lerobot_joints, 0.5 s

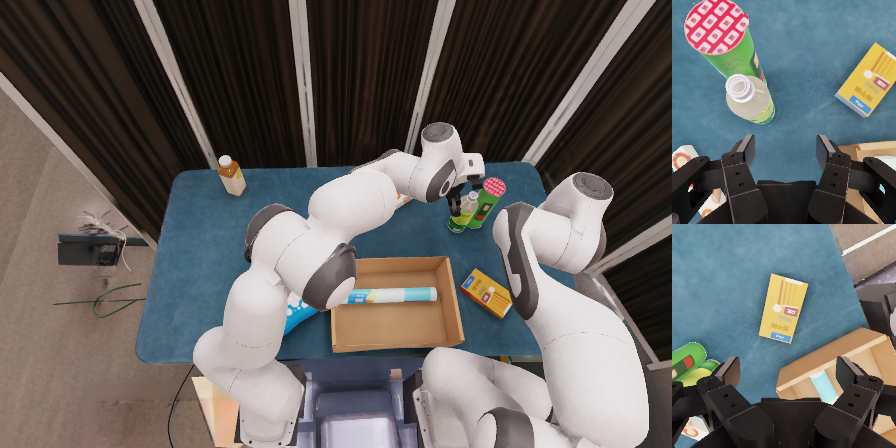R joints -14 -39 -9 -153 -6 114 50, 311 -387 302, 0 0 -100, -91 41 0, 85. L joints -31 25 -13 -98 -15 137 13, 505 -268 236, 0 -37 -93, -100 0 0, 56. Camera -93 49 1205, 47 3 -88, 5 -100 -1
{"right_j1.pos": -14.4, "right_j2.pos": -39.1, "right_j3.pos": -8.8, "right_j4.pos": -152.8, "right_j5.pos": -5.9, "right_j6.pos": 114.0, "right_j7.pos": 50.3, "right_grip.pos": 100, "left_j1.pos": -30.9, "left_j2.pos": 24.9, "left_j3.pos": -13.1, "left_j4.pos": -98.4, "left_j5.pos": -15.0, "left_j6.pos": 136.6, "left_j7.pos": 12.7, "left_grip.pos": 66}

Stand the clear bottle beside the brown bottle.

{"right_j1.pos": -14.4, "right_j2.pos": -39.1, "right_j3.pos": -8.8, "right_j4.pos": -152.8, "right_j5.pos": -5.9, "right_j6.pos": 114.0, "right_j7.pos": 50.3, "right_grip.pos": 100, "left_j1.pos": -29.9, "left_j2.pos": 32.9, "left_j3.pos": -14.5, "left_j4.pos": -84.8, "left_j5.pos": -16.4, "left_j6.pos": 132.9, "left_j7.pos": 14.6, "left_grip.pos": 66}
